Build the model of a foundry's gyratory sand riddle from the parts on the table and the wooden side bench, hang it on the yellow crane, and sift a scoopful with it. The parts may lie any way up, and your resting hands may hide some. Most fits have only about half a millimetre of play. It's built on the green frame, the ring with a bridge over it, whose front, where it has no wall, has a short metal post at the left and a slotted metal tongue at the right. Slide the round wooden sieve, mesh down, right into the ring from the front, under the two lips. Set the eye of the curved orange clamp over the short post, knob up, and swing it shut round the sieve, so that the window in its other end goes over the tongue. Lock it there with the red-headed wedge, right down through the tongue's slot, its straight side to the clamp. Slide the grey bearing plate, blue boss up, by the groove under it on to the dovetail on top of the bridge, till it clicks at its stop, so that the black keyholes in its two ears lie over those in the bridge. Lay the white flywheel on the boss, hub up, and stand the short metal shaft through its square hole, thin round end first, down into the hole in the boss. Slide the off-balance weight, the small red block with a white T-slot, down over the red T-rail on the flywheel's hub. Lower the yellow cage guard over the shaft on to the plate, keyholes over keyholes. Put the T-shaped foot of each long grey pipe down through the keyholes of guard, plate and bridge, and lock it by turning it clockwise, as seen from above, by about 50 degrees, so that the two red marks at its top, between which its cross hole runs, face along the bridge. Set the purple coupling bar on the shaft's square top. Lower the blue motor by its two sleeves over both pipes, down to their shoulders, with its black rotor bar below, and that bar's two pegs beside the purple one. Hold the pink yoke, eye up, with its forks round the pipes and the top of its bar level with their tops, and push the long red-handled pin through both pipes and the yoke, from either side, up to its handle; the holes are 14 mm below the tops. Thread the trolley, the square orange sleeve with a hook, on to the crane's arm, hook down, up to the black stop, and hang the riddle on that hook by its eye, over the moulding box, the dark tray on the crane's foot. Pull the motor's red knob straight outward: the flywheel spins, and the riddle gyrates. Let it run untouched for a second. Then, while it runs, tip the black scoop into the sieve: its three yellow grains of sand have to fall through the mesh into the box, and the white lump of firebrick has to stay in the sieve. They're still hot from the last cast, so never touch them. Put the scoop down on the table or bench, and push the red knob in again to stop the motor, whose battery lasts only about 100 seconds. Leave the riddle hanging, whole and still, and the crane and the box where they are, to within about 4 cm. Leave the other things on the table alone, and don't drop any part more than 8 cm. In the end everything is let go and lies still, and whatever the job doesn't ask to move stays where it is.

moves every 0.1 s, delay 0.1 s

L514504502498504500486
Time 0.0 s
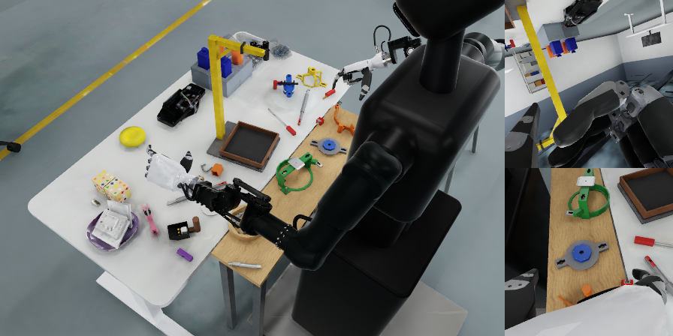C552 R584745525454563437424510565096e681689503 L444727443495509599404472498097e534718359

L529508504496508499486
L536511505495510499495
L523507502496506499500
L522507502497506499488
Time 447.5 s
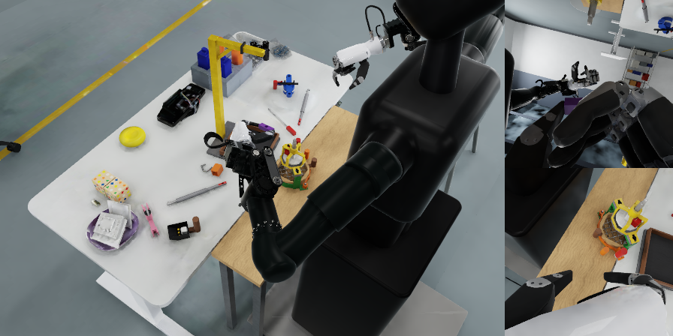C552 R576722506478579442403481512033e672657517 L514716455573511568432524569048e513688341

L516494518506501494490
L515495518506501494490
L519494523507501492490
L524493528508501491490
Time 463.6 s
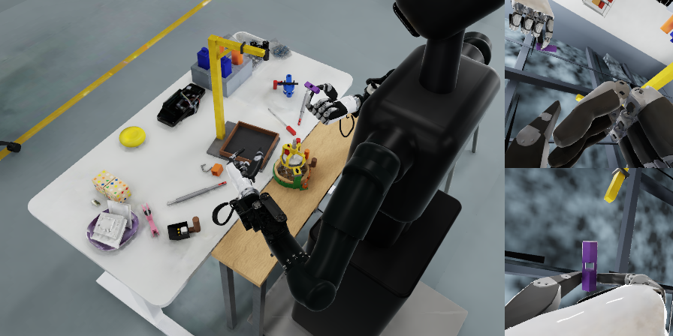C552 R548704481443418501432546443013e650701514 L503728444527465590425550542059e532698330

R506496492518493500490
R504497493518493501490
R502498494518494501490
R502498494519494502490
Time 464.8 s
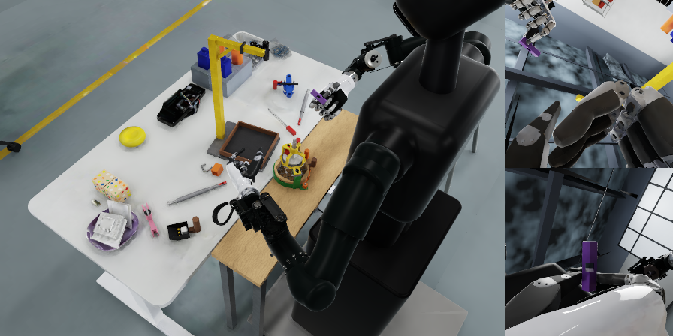C552 R552706473459442429436574477013e648686523 L503728444527465590425550542059e532698330

R499501496517495507490e494489505
R499501496517495508490e494490505
R498500496517495509490
R498501496516495508490
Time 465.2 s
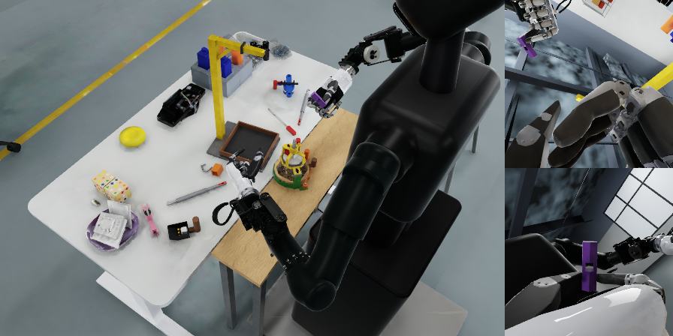C552 R552707471469458414430570491013e646683524 L503728444527465590425550542059e532698330

R498501496516495509490
R498501496516495510490
R497502496515495510490
R497502496515494510490
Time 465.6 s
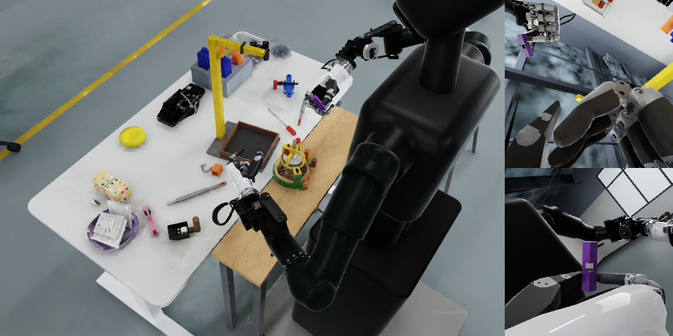C552 R551709470480477405421562502013e645682525 L503728444527465590425550542059e532698330

R497502495515493510490
R497502495514493511490
R497502495514493511490
R497502496514493511490
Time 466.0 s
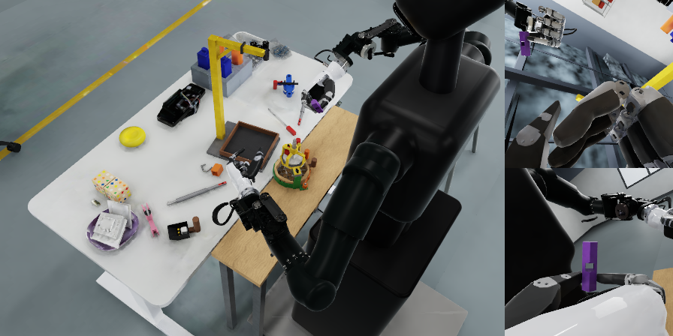C552 R550711469491497400413549507013e642681525 L503728444527465590425550542059e532698330

R497502496513492511490
R497503496513492511490
R496503496513492511490
R496503496513491511490
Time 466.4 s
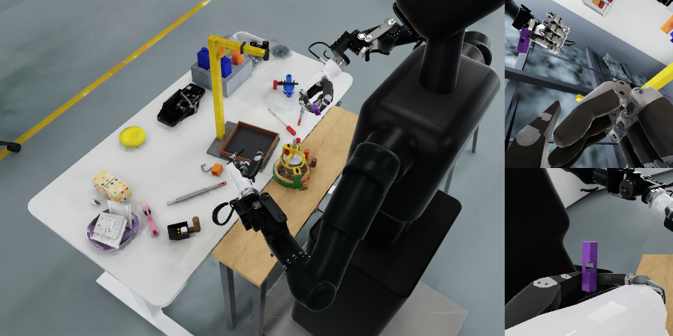C552 R550714468501517402406533505013e640682526 L503728444527465590425550542059e532698330

R496503496513491511490
R496504497512491511490
R496504497512490511490e491506498
R496505497512490510490
